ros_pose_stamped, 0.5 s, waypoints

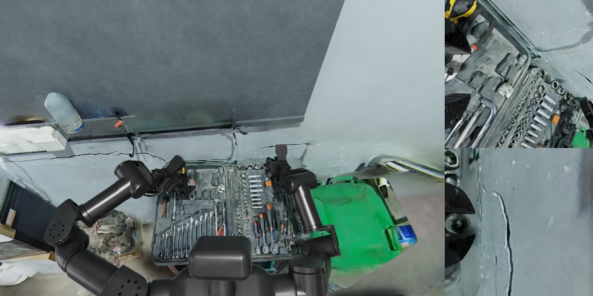R 667 -286 269, 76 3 -65, 4 -100 0, 27. L 493 139 369, 35 -48 -80, -82 -57 -1, 53. Camera -85 -8 1469, 57 -1 -82, -4 -100 -1
right_pose: {position: {x: 0.6666, y: -0.2859, z: 0.2693}, orientation: {x: -0.907, y: -0.018, z: -0.420, w: 0.008}}
right_gripper: {position: 0.0266}
left_pose: {position: {x: 0.4934, y: 0.1387, z: 0.3691}, orientation: {x: 0.842, y: -0.439, z: 0.280, w: 0.142}}
left_gripper: {position: 0.0532}

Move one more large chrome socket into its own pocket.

right_pose: {position: {x: 0.6636, y: -0.1653, z: 0.2655}, orientation: {x: -0.905, y: -0.056, z: -0.421, w: 0.027}}
right_gripper: {position: 0.0154}
left_pose: {position: {x: 0.4933, y: 0.1386, z: 0.3691}, orientation: {x: 0.841, y: -0.440, z: 0.280, w: 0.142}}
left_gripper: {position: 0.0536}
